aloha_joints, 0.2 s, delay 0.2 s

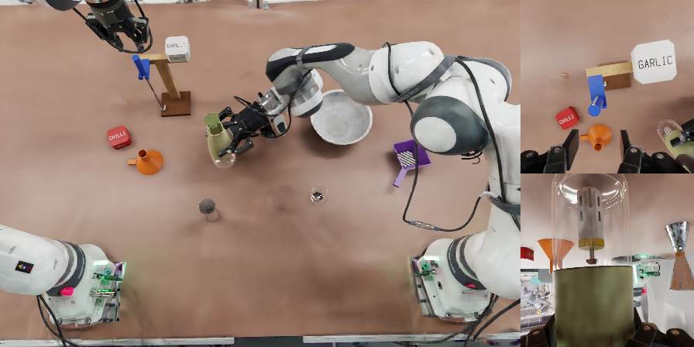R joints 32 48 17 -95 84 119 39, 332 143 136, -49 84 -22, -86 -51 -1, 68. L joints -18 -4 -5 -113 1 110 -18, 501 326 355, 2 2 -100, -9 -100 -2, 45. Camera -82 9 1055, 33 0 -94, -1 -100 -1
[-0.317, -0.070, -0.096, -1.975, 0.016, 1.928, -0.316, 0.53, 0.552, 0.834, 0.300, -1.651, 1.465, 2.074, 0.680, 0.80]

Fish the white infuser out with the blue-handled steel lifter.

[-0.297, -0.017, -0.078, -1.968, -0.013, 1.966, -0.410, 0.52, 0.552, 0.834, 0.300, -1.651, 1.465, 2.074, 0.680, 0.33]
